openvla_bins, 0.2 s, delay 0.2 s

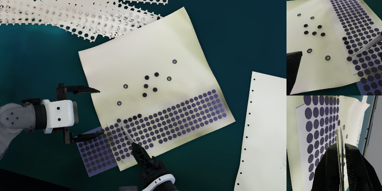R -16 114 817, -50 -69 52, -19 -50 -84, 7. L -96 37 777, 88 -5 48, 10 99 -7, 81. Camera 858, 1 -19 -98

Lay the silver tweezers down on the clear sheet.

128 127 128 128 128 128 20 128 128 128 128 128 128 255
